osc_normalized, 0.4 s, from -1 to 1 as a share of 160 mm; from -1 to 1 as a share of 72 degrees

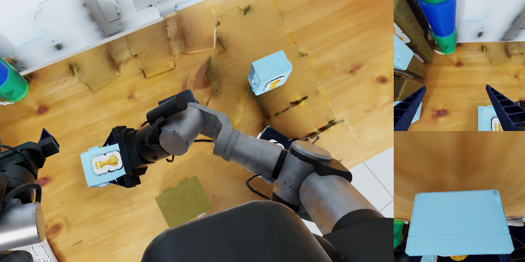R 326 171 31, 2 71 -71, -100 4 0, 88. L 409 308 199, 71 6 -70, 8 -100 0, 103. Camera 167 -16 1016, 17 -6 -98, -31 -95 0

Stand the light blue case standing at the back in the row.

[-0.002, -0.003, 0.240, -0.001, 0.002, 0.000, -0.31, 0.000, 0.000, 0.000, 0.000, 0.000, 0.000, -1.00]
